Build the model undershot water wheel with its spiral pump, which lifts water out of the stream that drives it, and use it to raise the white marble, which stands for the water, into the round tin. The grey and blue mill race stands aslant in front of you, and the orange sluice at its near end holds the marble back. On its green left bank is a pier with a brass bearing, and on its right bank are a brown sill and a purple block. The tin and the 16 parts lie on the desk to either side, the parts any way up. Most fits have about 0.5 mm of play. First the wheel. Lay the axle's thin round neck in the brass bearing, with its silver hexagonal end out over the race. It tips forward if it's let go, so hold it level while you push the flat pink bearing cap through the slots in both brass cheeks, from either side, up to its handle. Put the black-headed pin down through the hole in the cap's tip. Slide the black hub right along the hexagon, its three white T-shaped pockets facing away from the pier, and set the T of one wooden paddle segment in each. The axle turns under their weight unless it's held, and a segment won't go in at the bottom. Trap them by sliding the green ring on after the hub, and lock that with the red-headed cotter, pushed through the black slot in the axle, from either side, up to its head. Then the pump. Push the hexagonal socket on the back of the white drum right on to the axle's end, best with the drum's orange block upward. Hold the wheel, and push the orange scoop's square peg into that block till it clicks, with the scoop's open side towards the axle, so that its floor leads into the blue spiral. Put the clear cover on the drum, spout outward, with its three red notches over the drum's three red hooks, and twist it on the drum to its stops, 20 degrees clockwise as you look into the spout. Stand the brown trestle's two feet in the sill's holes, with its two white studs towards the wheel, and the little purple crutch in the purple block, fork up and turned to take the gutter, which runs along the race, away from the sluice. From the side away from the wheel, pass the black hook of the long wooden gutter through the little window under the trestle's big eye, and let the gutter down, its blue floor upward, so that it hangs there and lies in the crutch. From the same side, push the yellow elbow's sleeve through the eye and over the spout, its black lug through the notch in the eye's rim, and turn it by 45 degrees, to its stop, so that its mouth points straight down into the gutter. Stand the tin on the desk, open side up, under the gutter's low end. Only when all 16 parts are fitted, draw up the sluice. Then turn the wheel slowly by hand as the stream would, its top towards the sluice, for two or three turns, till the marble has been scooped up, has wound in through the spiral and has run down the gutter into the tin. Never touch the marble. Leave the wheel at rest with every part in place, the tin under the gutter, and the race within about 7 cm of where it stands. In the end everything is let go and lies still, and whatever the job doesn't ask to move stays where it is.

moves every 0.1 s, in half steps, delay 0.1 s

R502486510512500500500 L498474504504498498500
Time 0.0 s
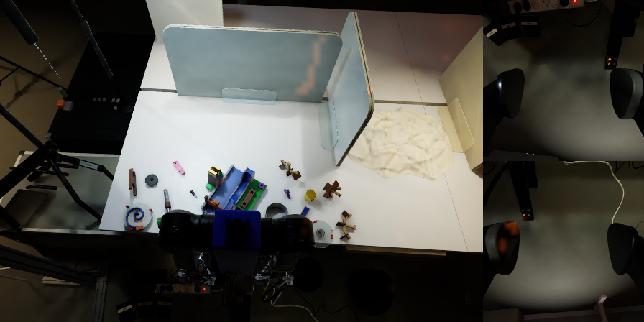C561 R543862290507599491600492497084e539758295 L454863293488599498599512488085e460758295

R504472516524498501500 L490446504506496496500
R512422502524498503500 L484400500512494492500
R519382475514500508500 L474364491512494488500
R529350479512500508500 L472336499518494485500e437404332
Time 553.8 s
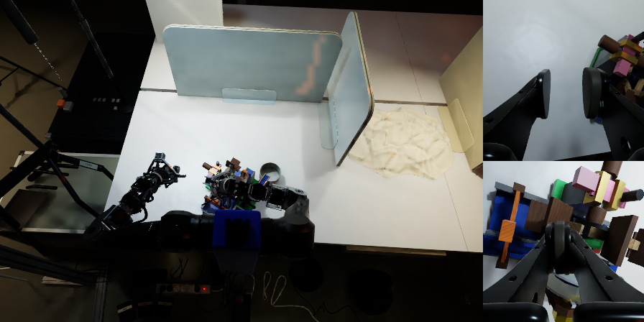C561 R481777373462582542523464590000e551742341 L437762385521571567598483487031e400718305

R479542459508482486500
R475522453502490492500
R472504447498496496500
R481496465e475522469
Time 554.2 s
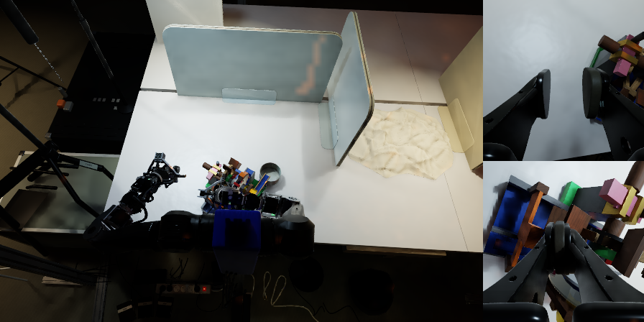C561 R476782365466583543511458590000e546747336 L437762385521571567598483487031e400718305

R487498482e487518474
R500504494
hold
hold
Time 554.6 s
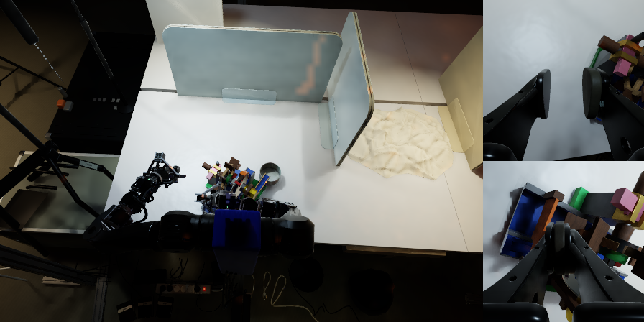C561 R475781362464583543510458590000e544749333 L437762385521571567598483487031e400718305

hold
hold
hold
hold
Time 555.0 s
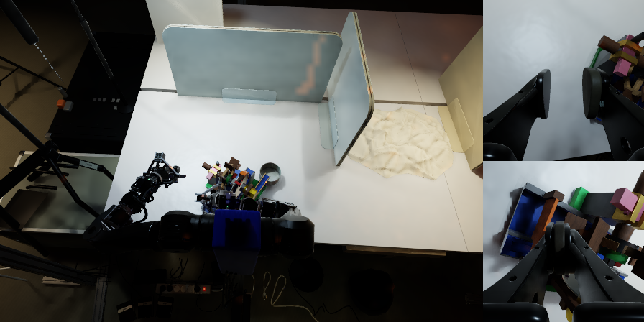C561 R475781362464583543510458590000e544749333 L437762385521571567598483487031e400718305

hold
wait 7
R508478514492510508500
R517454527484518514500
R532428553477530525500
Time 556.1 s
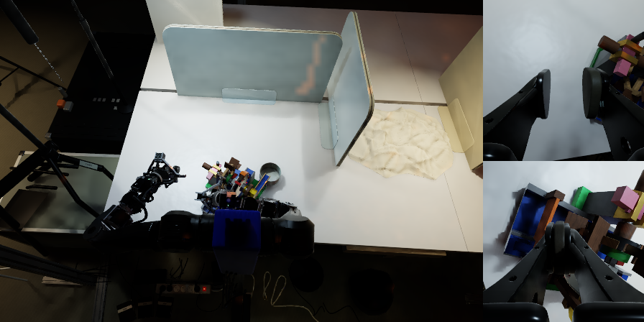C561 R475780362463584539515464592000e545748333 L437762385521571567598483487031e400718305

R542414573473538531500
R555422596471542531500
R561436606469542529500e550448554
R572466614467544525500e552446550
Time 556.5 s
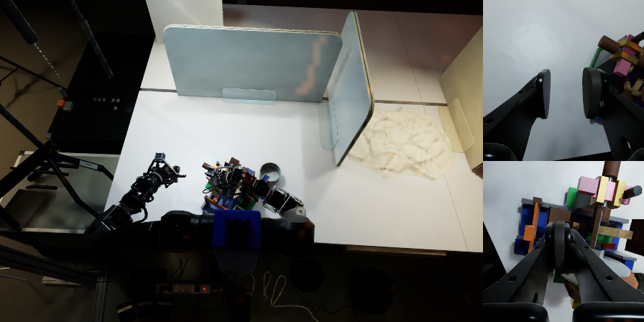C561 R482766373453584528540492591000e549745338 L437762385521571567598483487031e400718305

R580484622469546521500
R576512616465546521500
R569530606463544523500
R561556592459542521500e491470530
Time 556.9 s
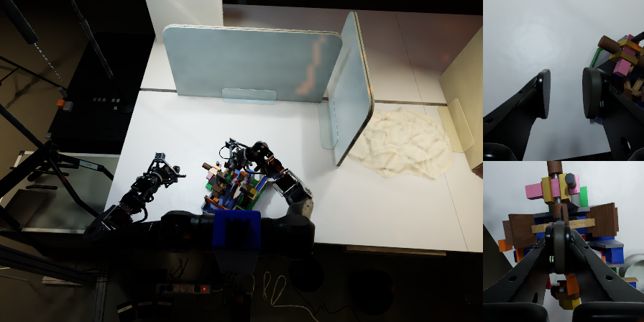C561 R496767396445581520565527571000e554737345 L437762385521571567598483487031e400718305

R555572584459542521500e471464541
R534578559463536517500
R517580537465532517500
R490546500480518511500
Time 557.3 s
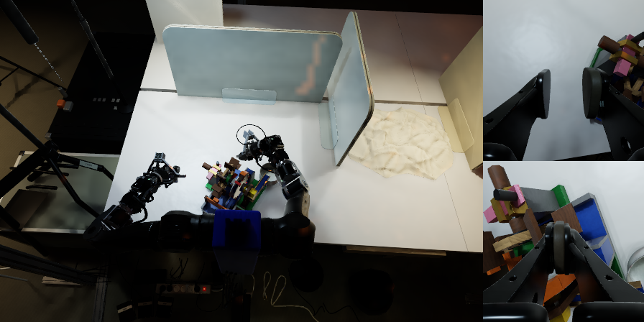C561 R505782408439578513575550544000e550733350 L437762385521571567598483487031e400718305

R473514475494506502500
R469482469512490498500
R481472469518482491500
R493466474522480487500
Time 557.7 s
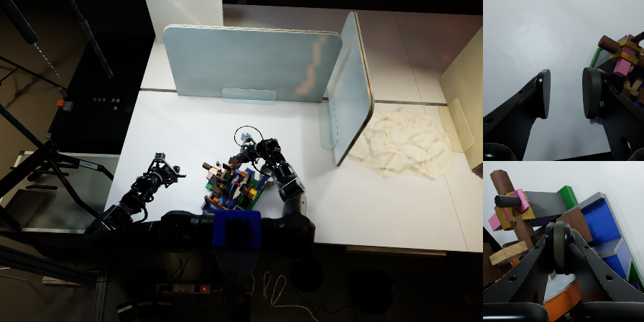C561 R500781405439578514574550545000e549735349 L437762385521571567598483487031e400718305

R489464474524480487500
R483466471524478489500
R481470465522478489500
R479476463522478487500
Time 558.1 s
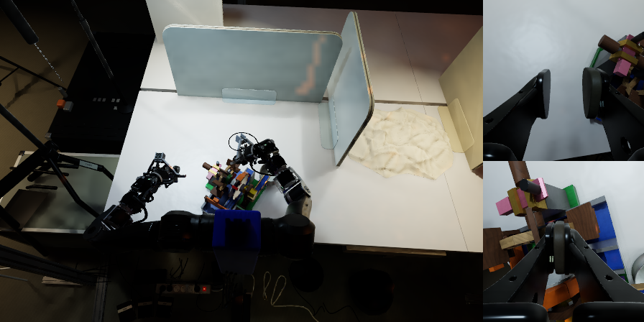C561 R497773399444580520570533563000e554737345 L437762385521571567598483487031e400718305

R479478461522478485500e520498493
R475482457522478485500e518498495
R477486459524476485500
R475488459522476485500
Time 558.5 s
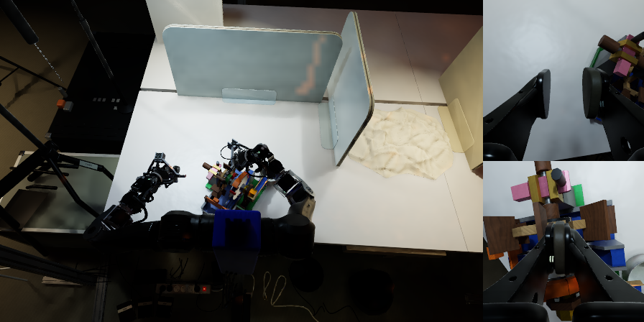C561 R493770393448582524564518575000e557737344 L437762385521571567598483487031e400718305

R473496455520476485500
R471502453520476485500
R470504451520476485500
R470510449520476485500
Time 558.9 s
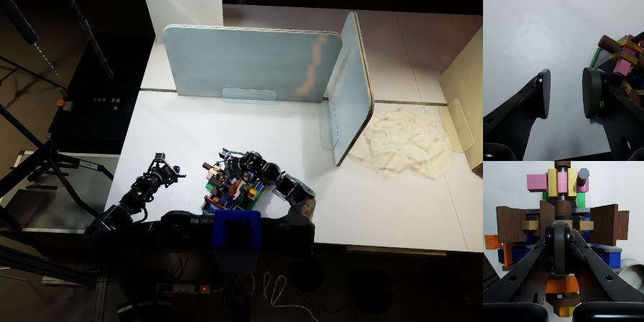C561 R489769385454583531552497586000e557738343 L437762385521571567598483487031e400718305

R468514449518476485500
R468520449515476484500
R469524453517476483500
R471528455517476483500
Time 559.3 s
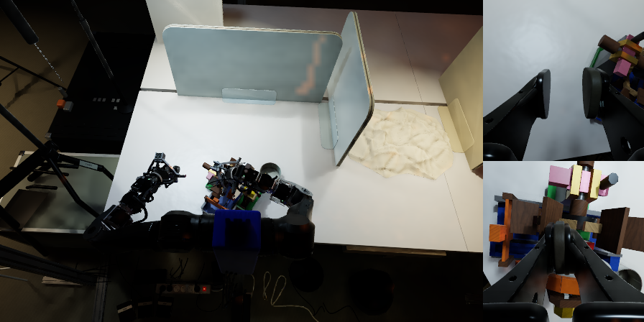C561 R484772378459583537538479590000e555740342 L437762385521571567598483487031e400718305

R473532455515476484500
R475536457513476484500
R477540461513476484500
R477540461513478484500e471532467
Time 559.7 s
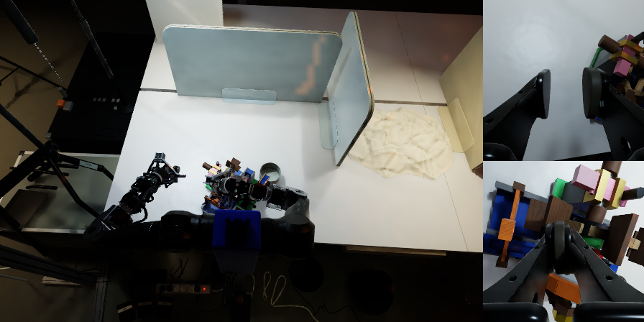C561 R481778372462583542521464591000e551742340 L437762385521571567598483487031e400718305

R477538461513480484500e469538459
R470522447502490492500
R466500443
R475492463
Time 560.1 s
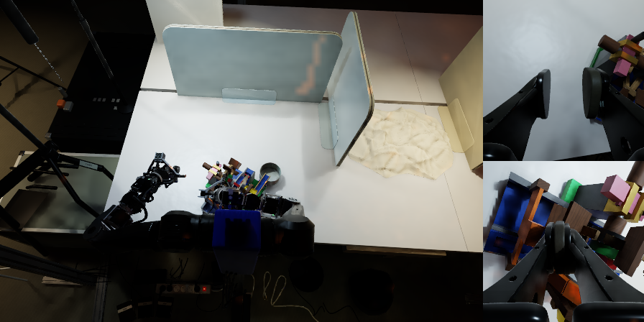C561 R477782365467584543511458590000e547747335 L437762385521571567598483487031e400718305

R483494483e487514480
R496500496e496510484
R496502496
R496500496
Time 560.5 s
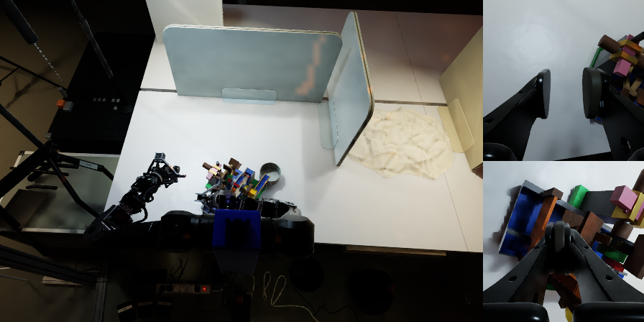C561 R475781362465584542510458590000e544749333 L437762385521571567598483487031e400718305

hold
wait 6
R508478514492508508500
R517456527487518516500
R532428555479530525500
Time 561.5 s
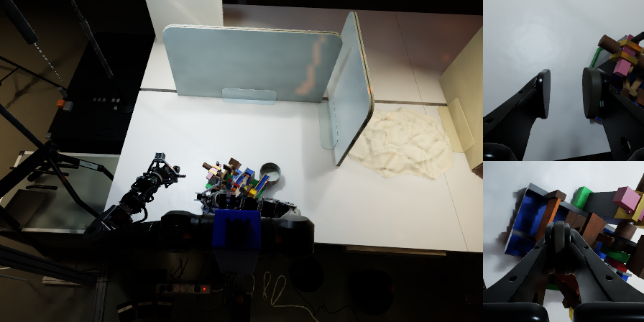C561 R475778362462584538516465592000e545748334 L437762385521571567598483487031e400718305

R544416573473538529500
R555422594473542529500
R561436602471542529500e550450552
R569464610467544527500e554446548
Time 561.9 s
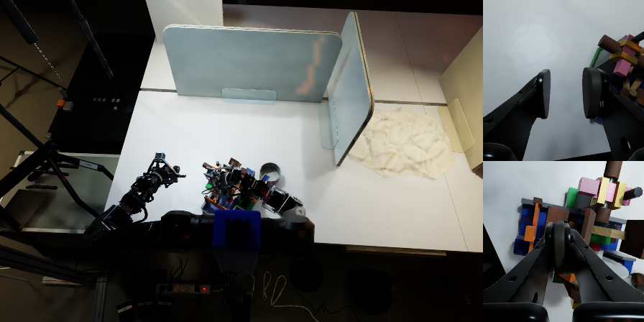C561 R482765374452584527543495590000e550744339 L437762385521571567598483487031e400718305

R580480622469544523500
R580506618467544521500
R571524608465544521500
R565550596461542521500
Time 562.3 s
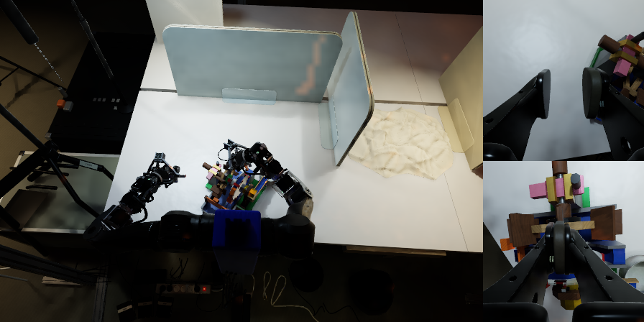C561 R493765393447582521562521576000e554737345 L437762385521571567598483487031e400718305

R559562588461542521500e479466537
R538570561463536519500e469470535
R525570541468532515500
R496544502482516509500
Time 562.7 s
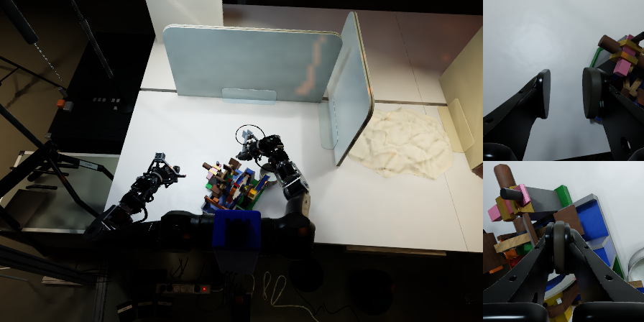C561 R503779407440579514574547549000e551734349 L437762385521571567598483487031e400718305

R475516475496504502500
R469482471512490498500
R483472471520484491500
R493466474524482489500
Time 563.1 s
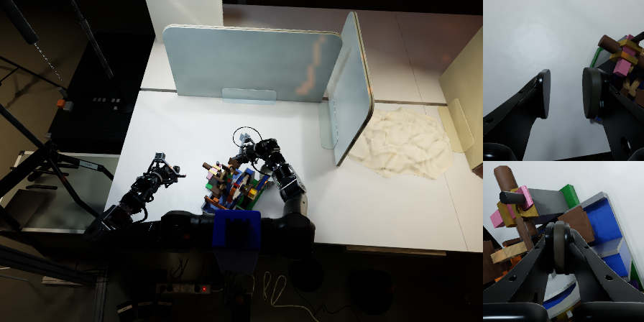C561 R499780404440578515574548548000e550735348 L437762385521571567598483487031e400718305

R489466474524480489500
R487470470522480487500
R485472468522480487500
R483476465522478487500
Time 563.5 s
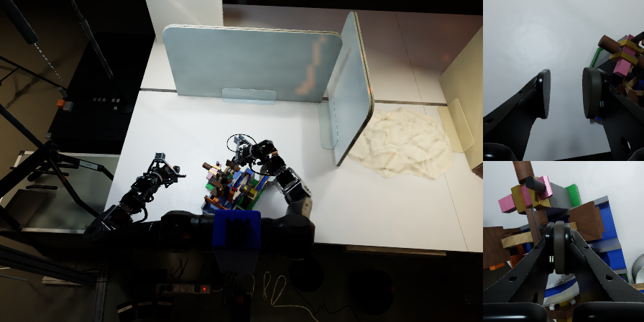C561 R496773398445581520569531565000e554737345 L437762385521571567598483487031e400718305

R481480463522478487500
R479484461522478487500
R479486459522480487500
R477492457520478487500e510498498
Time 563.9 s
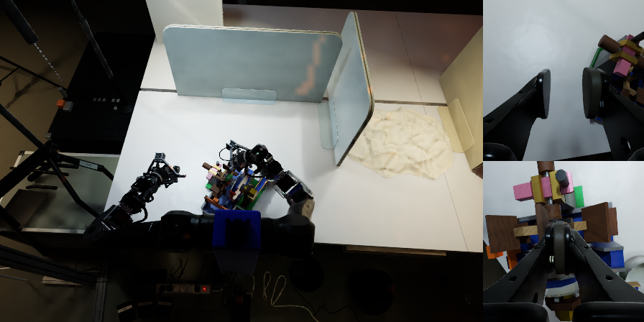C561 R492769391449582526561514578000e556738343 L437762385521571567598483487031e400718305

R477496457520478485500e508496500
R479502459519478483500
R477502461520478485500
R475508459520478485500
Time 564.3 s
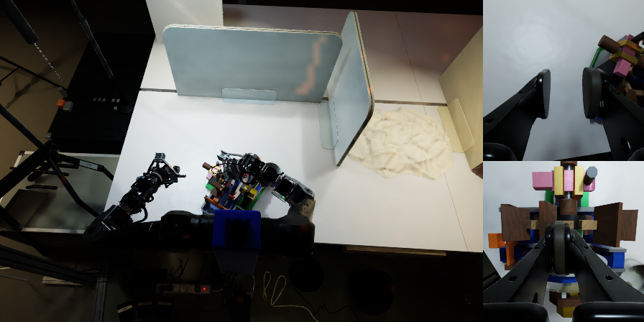C561 R488769384454583531550496586000e556739343 L437762385521571567598483487031e400718305

R473512455520478485500
R471518453516476486500
R473522455516476486500
R475526459516478486500
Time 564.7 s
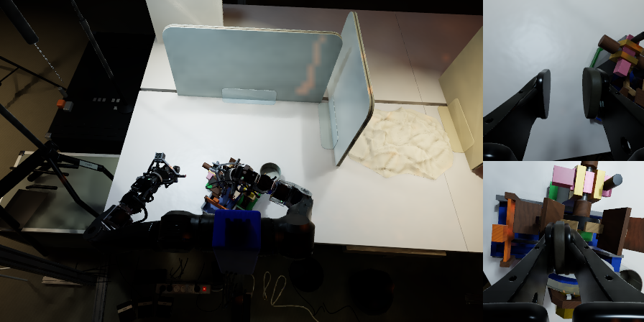C561 R484772378458583536539480590000e555740342 L437762385521571567598483487031e400718305

R475532459515476484500
R477536461515476484500
R479538463513478484500e475528473
R479538465512480486500e473534465
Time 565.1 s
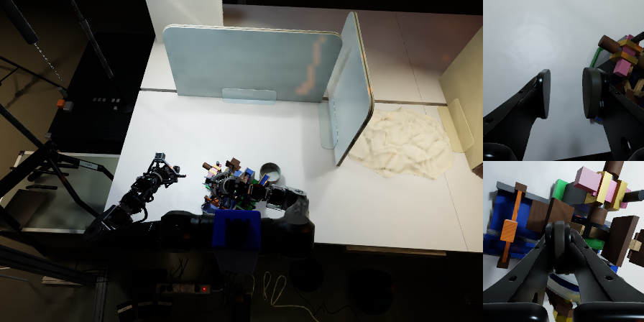C561 R481777372462583542522464591000e551742341 L437762385521571567598483487031e400718305

R479540459508482486500
R477520455504490492500
R472500449e467528465
R479494465e475522469
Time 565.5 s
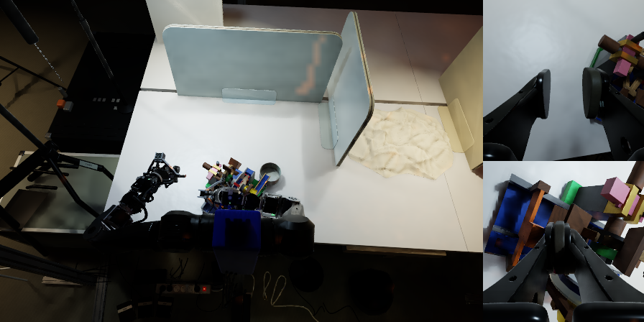C561 R477782365467583544510456589000e546747336 L437762385521571567598483487031e400718305

R483496479
hold
hold
hold
